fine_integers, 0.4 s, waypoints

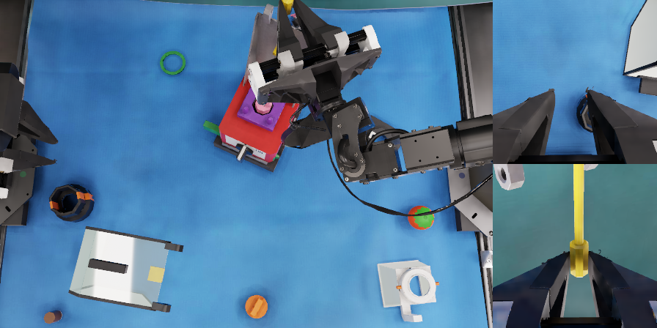R 148 -52 321, 93 36 0, -36 93 0, 11. L -9 262 227, 0 -49 -87, -100 -1 1, 23. Camera -153 3 790, 22 -1 -97, 1 -100 1
14825,-5176,32082,-2880,15493,2834,1130,-897,26200,22699,19428,-19144,5032,2250

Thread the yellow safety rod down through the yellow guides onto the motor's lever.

14820,-5156,30915,-2820,15429,2867,0,-995,26206,22681,19394,-19107,4994,2351
